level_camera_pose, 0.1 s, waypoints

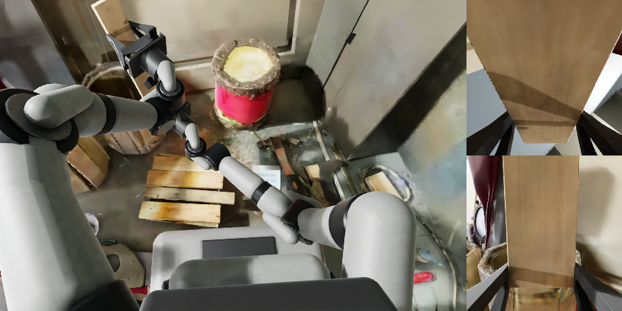R -223 645 506, -74 -15 65, 66 0 75, 55. L -252 433 531, -73 -22 64, -66 0 -75, 55. Camera 990, 0 89 45, 100 0 0
R444661376426485565566500575055 L437608383427478564434500425055

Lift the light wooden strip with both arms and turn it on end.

R443659377425483564565500576045 L435606383427477564434500425014
